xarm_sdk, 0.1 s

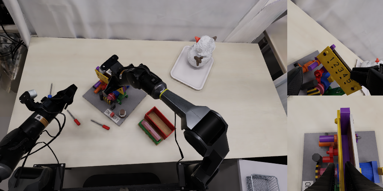R 370 54 186, 37 43 -82, 77 -63 1, 13. L 285 212 239, 87 -37 -33, -1 -68 73, 79. Camera -3 0 859, 41 -11 -91, -2 -99 11
right.set_servo_cartesian([370.1, 54.0, 185.7, 179.2, -34.7, 51.1])
right.set_gripper_position(108)
left.set_servo_cartesian([284.6, 211.6, 238.7, 113.9, -36.6, 52.4])
left.set_gripper_position(674)

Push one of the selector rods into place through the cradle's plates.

right.set_servo_cartesian([358.0, 30.4, 218.8, 179.2, -35.5, 50.0])
right.set_gripper_position(99)
left.set_servo_cartesian([298.9, 218.6, 218.7, 120.4, -34.0, 52.9])
left.set_gripper_position(665)
